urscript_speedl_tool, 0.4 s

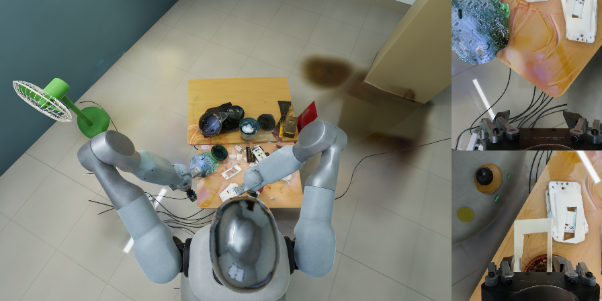R 116 1273 297, 0 100 0, -50 -1 87, 59. L -191 1235 294, 0 100 -1, 59 0 -80, 82. Camera 1358, 0 92 40, 100 0 0

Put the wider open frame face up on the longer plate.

speedl(in_tool([0.052, 0.031, 0.000, -0.01, 0.01, -0.06]), a=5) # right
rq_move(143) # right
speedl(in_tool([-0.047, -0.025, -0.015, 0.00, 0.01, 0.00]), a=5) # left
rq_move(52) # left
